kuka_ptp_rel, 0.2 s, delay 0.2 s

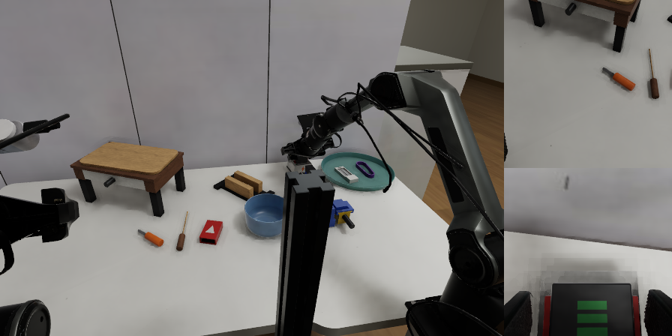R joints 8 134 -93 -13 10 13, 582 -237 51, 65 6 -76, 10 -99 1, 63. L joints 3 3 -27 -5 64 2, 110 290 264, 84 -8 -54, -5 -100 6, 100. Camera -224 70 498, 85 -16 -50, -18 -98 0

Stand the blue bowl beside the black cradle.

R: PTP_REL {A1 0.73, A2 -6.17, A3 6.80, A4 -2.53, A5 -0.26, A6 3.11}
R: GRIP(61.3)
